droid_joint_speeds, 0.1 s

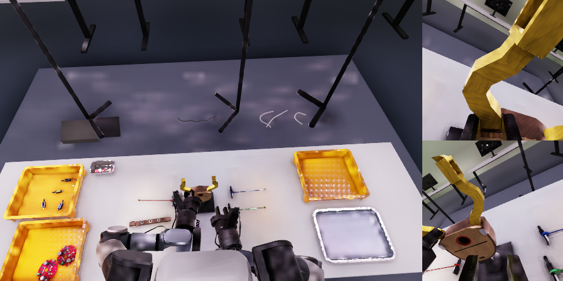R joints -17 -38 67 -125 70 68 25, 295 -80 201, 96 15 -23, 3 -89 -45, 27. L joints -49 39 -79 -114 -47 85 -35, 385 66 198, 97 -8 -23, 3 -89 45, 19. Camera -98 -22 1317, 57 -2 -82, -5 -100 -1

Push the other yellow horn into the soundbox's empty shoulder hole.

[0.00, 0.00, 0.00, 0.00, 0.00, 0.00, 0.00, 0.42, 0.00, -0.02, -0.01, 0.07, 0.00, -0.03, -0.03, 1.00]
